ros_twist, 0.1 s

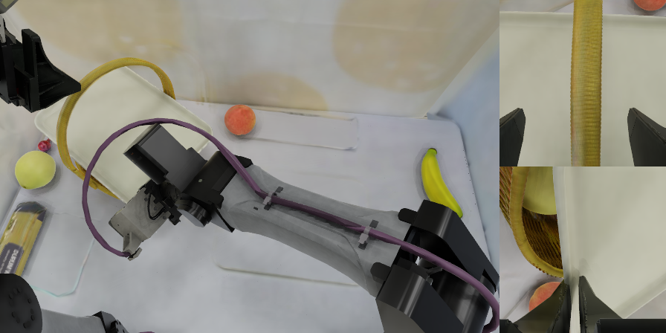R 300 143 135, 40 48 -78, 48 62 62, 4. L 363 289 318, 70 -52 -49, -60 -80 0, 60. Camera 5 1 700, 48 2 -88, 2 -100 -1

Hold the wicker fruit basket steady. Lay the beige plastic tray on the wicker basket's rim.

right_twist: {linear: {x: 0.002, y: 0.002, z: 0.009}, angular: {x: -0.01, y: -0.02, z: 0.00}}
right_gripper: {position: 0.000}
left_twist: {linear: {x: 0.000, y: 0.000, z: 0.000}, angular: {x: 0.00, y: 0.00, z: 0.00}}
left_gripper: {position: 0.060}
